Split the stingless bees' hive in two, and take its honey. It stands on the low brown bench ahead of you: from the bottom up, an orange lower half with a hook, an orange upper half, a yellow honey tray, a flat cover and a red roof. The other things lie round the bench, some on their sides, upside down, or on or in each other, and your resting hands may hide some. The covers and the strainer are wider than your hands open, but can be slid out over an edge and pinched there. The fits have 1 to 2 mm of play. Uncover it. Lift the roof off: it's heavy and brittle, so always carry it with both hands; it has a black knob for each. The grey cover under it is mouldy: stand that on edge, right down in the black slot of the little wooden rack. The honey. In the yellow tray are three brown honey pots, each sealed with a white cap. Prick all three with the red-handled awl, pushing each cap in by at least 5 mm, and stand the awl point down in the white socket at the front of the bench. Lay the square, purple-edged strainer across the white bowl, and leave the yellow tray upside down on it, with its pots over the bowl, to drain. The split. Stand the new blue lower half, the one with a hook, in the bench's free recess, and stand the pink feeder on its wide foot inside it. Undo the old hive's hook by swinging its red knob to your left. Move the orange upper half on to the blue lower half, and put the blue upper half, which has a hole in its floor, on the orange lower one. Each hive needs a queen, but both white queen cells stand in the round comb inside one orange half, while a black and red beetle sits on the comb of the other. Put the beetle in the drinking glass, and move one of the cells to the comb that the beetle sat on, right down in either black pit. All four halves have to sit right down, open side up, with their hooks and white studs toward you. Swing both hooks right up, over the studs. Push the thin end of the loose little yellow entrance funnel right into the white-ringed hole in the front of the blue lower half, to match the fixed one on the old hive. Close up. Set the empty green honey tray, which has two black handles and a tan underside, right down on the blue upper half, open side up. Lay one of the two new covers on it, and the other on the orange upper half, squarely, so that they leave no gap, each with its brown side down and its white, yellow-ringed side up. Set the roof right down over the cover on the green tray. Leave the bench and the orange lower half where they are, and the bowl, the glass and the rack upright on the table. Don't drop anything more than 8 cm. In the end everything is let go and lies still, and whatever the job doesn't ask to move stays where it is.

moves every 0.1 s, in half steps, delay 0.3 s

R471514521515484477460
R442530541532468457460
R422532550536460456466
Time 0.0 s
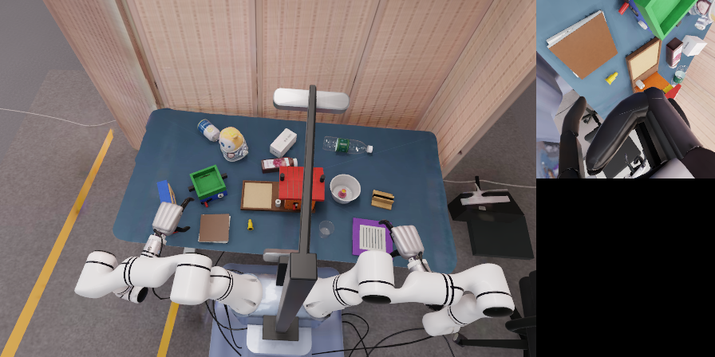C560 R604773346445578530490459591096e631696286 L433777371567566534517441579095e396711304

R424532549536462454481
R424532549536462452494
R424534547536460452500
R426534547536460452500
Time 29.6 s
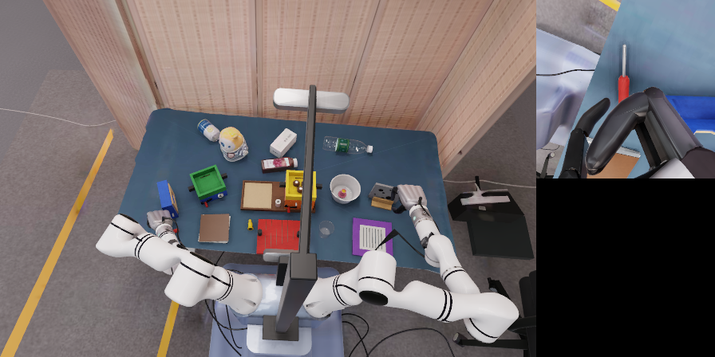C560 R619773380459590514506488599028e628702273 L402814370512599504465501594037e405712330

L502520496500500500487
L504522494
L504520494
L504518496
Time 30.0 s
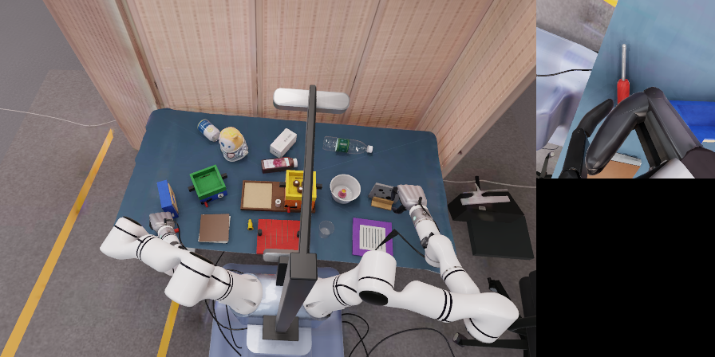C560 R619773380459590514506488599028e628702273 L403818370513599504465501594026e406716329

L504518496
L502514494
L502512494
L502508494498498500479
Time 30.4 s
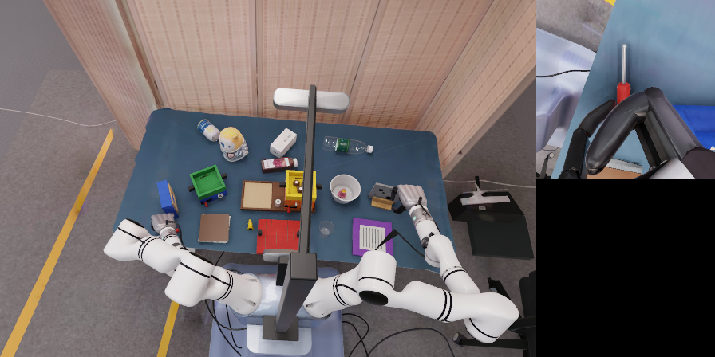C560 R619773380459590514506488599028e628702273 L403822370513599504465501594023e406720329

L502506494498498500479
L502504498500500500491
L502504498500500498491
L502504496500500498491
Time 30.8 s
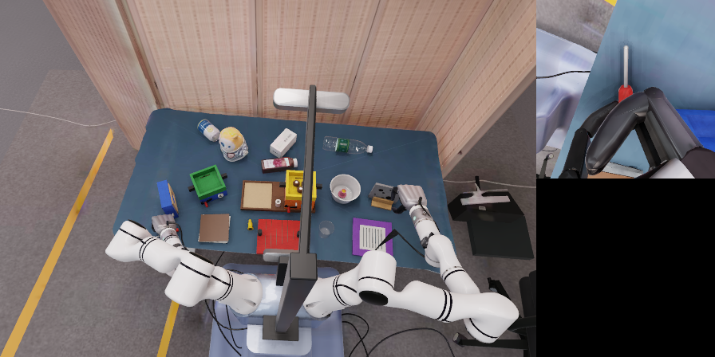C560 R619773380459590514506488599028e628702273 L403823370513599504465501594013e407721329

L502504494
L502502496
L502502496
L502502496
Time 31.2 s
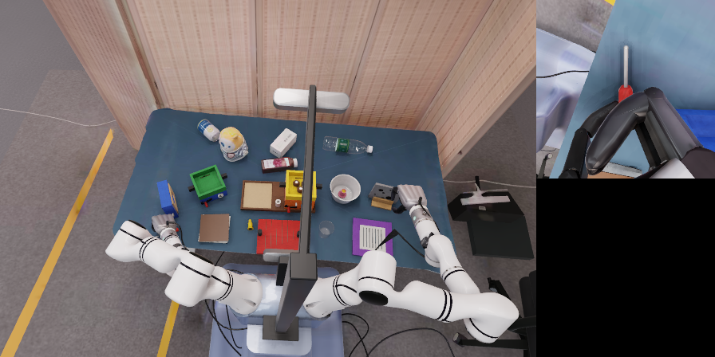C560 R619773380459590514506488599028e628702273 L403823370513599504465500594013e407721329

L502502496
L502502496
L502502496
L502502496
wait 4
L500472498
L500442498
L475428489504510490491
L457434474507518476491
L437436443501524470491
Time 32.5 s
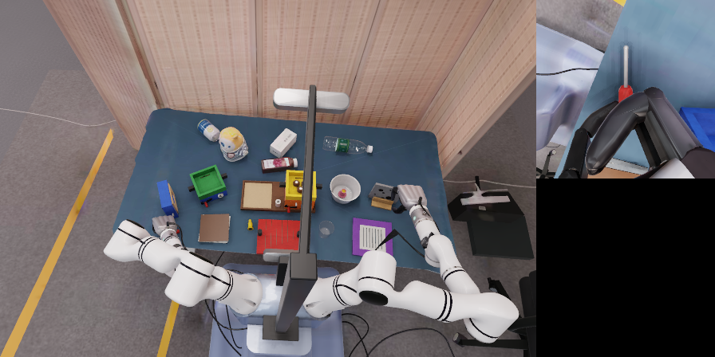C560 R619773380459590514506488599028e628702273 L405821368515599502465503594013e405717328

L439432437500528466491
L456434452499526470491
L476442465499524474491
L522446497503520472491
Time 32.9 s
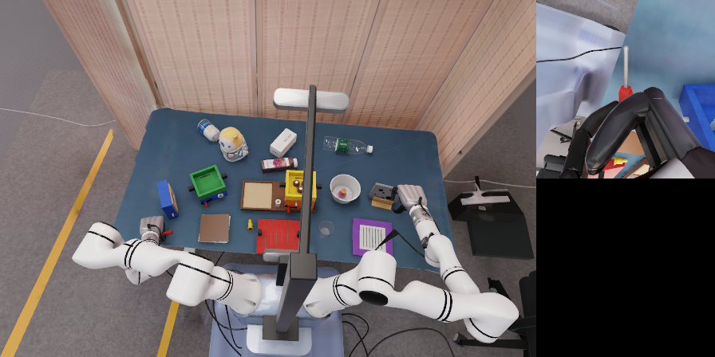C560 R619773380459590514506488599028e628702273 L401808361541591503478507597013e398698318

L549452512503516472491
L586452534505514468491
L602452546505514468491
L614452547504512466491
